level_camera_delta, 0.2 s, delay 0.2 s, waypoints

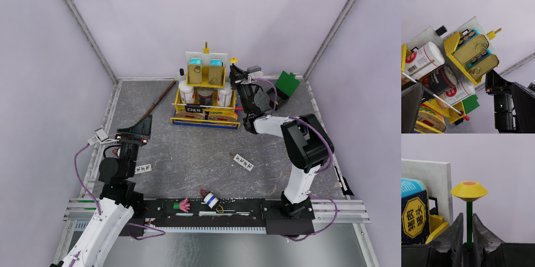R 115 545 608, -29 -47 83, 95 0 33, 5. L -214 556 365, 10 -29 95, 45 -84 -31, 84. Camera 857, -3 87 49, 100 3 0

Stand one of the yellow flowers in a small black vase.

R501508509494501497495 L500500500500499500501
